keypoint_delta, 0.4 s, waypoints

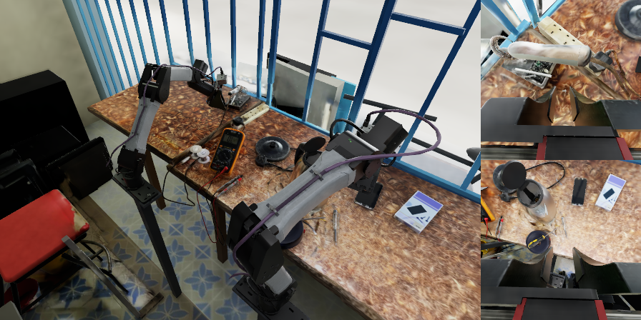R 284 564 496, 30 73 62, 89 1 -45, 43. L -78 790 1191, 85 52 -1, -2 2 -100, 29. Camera 853, 0 70 72, 100 0 0

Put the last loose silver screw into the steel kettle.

R499500500497499502504499498 L498533503497503490497507499
